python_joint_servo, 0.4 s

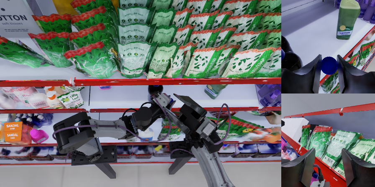R joints 14 8 7 69 -36 15, 79 -99 401, 14 64 76, 62 -65 44, 52. L joints -73 79 28 49 -23 -1, 183 -133 191, 65 -76 -3, -76 -65 1, 29. Camera -232 28 1178, 42 -3 -91, -7 -100 0
right.servo_j([0.237, 0.131, 0.130, 1.205, -0.628, 0.269])
right.gripper.move(0.052)
left.servo_j([-1.267, 1.383, 0.491, 0.860, -0.398, -0.025])
left.gripper.move(0.029)

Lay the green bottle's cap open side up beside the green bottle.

right.servo_j([0.243, 0.148, 0.121, 1.185, -0.635, 0.269])
left.servo_j([-1.277, 1.624, 0.558, 0.985, -0.368, 0.123])
left.gripper.move(0.000)
